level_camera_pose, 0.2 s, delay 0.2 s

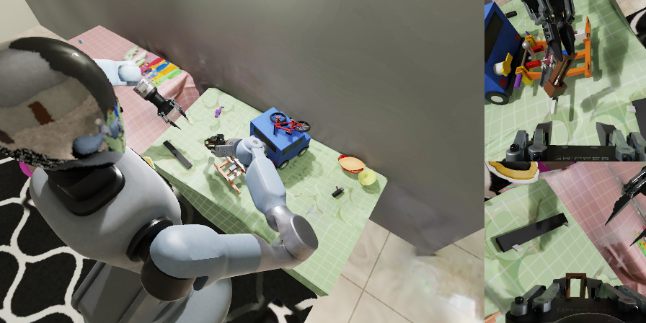R -148 976 729, -60 58 56, -1 -70 72, 23. L -254 959 819, 67 66 -33, -69 40 -60, 50. Camera 1122, 0 84 55, 100 0 0
R463744432440558556499430572023 L437740455567566467431540440050

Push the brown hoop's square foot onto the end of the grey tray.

R465740431441556559522441578000 L442740451569565468434538435050
